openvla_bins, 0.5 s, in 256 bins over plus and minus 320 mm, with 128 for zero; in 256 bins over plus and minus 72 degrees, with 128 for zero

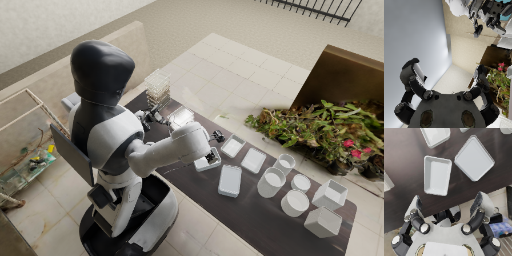R 100 150 1163, 33 42 85, 45 71 -53, 120. L -165 -73 1207, 72 -3 -70, 51 71 50, 120. Camera 1263, 0 -59 -80

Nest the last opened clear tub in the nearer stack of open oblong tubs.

done
